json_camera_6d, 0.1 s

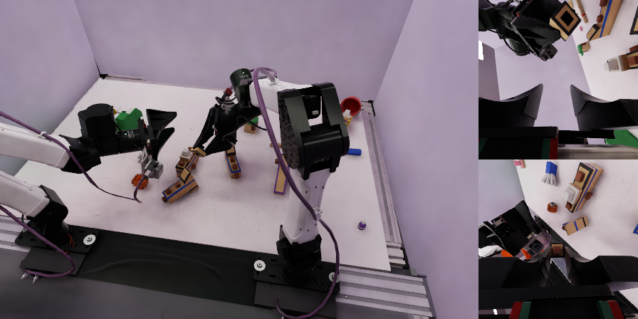R -101 -34 835, -76 41 49, 64 54 55, 31. L -183 -95 842, 92 -16 36, -23 54 81, 61. Camera 727, 0 -70 -71
{"right": {"position": [-0.101, -0.034, 0.835], "rotation": [0.039, -0.735, 0.677, 0.644, 0.536, 0.545], "gripper": 0.031}, "left": {"position": [-0.183, -0.095, 0.842], "rotation": [0.324, 0.824, -0.464, -0.228, 0.544, 0.807], "gripper": 0.061}}

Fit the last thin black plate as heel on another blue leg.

{"right": {"position": [-0.105, -0.044, 0.842], "rotation": [0.204, -0.555, 0.807, 0.649, 0.693, 0.313], "gripper": 0.020}, "left": {"position": [-0.183, -0.095, 0.842], "rotation": [0.324, 0.825, -0.464, -0.227, 0.544, 0.808], "gripper": 0.062}}
